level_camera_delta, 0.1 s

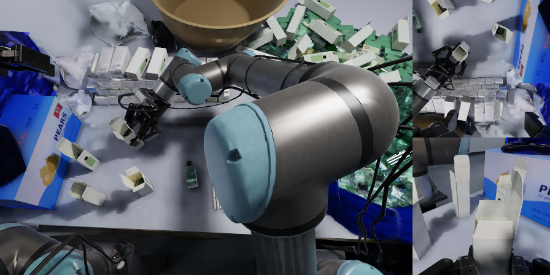R -256 679 321, -64 54 -54, -66 -4 75, 40. L -349 354 314, 2 90 44, -100 0 5, 88. Camera 756, -2 90 43, 100 2 0

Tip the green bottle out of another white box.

R496506498494502502499
